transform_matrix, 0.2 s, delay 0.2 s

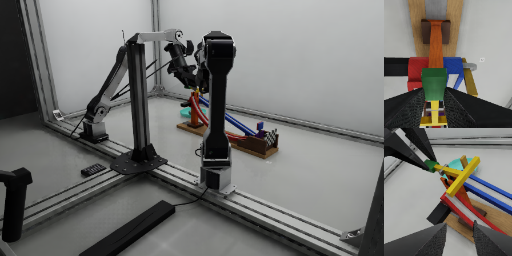R 334 23 216, 53 58 -62, 51 -80 -31, 26. L 419 149 205, -4 -51 -86, 100 -9 0, 20. Camera -594 -693 500, 72 59 -36, 63 -78 0
right matrix: 0.681 0.507 0.529 0.334 0.149 -0.803 0.577 0.023 0.717 -0.314 -0.622 0.216; gripper: 0.026
left matrix: 0.074 0.996 -0.043 0.419 0.859 -0.086 -0.505 0.149 -0.507 0.001 -0.862 0.205; gripper: 0.020

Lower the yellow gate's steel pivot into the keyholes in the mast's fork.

right matrix: 0.682 0.506 0.528 0.334 0.150 -0.804 0.576 0.022 0.716 -0.313 -0.624 0.216
left matrix: 0.086 0.995 -0.041 0.419 0.862 -0.095 -0.498 0.148 -0.500 0.007 -0.866 0.200; gripper: 0.000
